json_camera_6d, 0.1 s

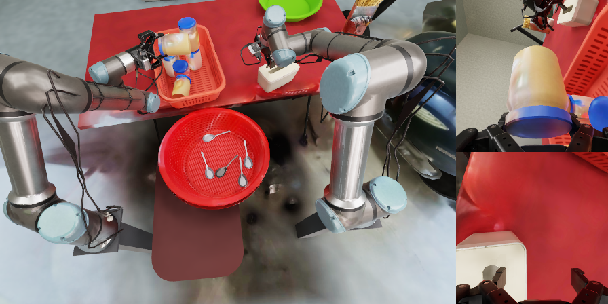R 169 -447 1104, 2 7 100, -50 -86 7, 88. L -271 -459 982, 65 -59 48, 3 65 76, 79. Camera 928, -1 -44 -90
{"right": {"position": [0.169, -0.447, 1.104], "rotation": [-0.865, 0.501, -0.013, -0.501, -0.863, 0.069], "gripper": 0.088}, "left": {"position": [-0.271, -0.459, 0.982], "rotation": [0.757, 0.480, -0.443, 0.032, 0.650, 0.759], "gripper": 0.079}}

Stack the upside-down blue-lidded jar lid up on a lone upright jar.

{"right": {"position": [0.249, -0.412, 1.092], "rotation": [-0.828, 0.560, 0.020, -0.527, -0.790, 0.315], "gripper": 0.088}, "left": {"position": [-0.271, -0.459, 0.982], "rotation": [0.757, 0.480, -0.443, 0.031, 0.651, 0.758], "gripper": 0.038}}
